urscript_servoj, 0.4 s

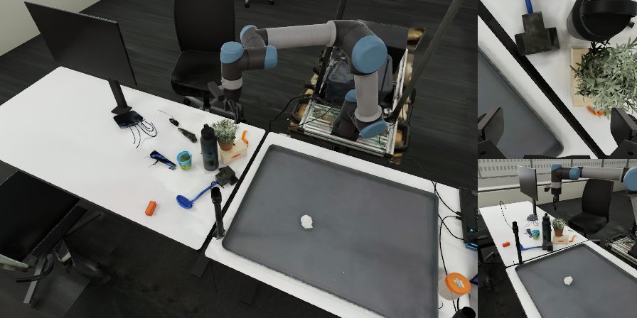R joints -234 -67 66 -90 -90 -17, 492 -457 331, 1 0 -100, -61 -79 0, 85. Camera 1311 -62 1138, -59 -26 -77, -41 91 0
servoj([-4.0907, -1.1729, 1.1595, -1.5630, -1.5694, -0.2885])
rq_move(0)

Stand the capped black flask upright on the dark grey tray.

servoj([-4.1314, -0.8928, 0.7466, -1.4228, -1.5678, -0.3496])
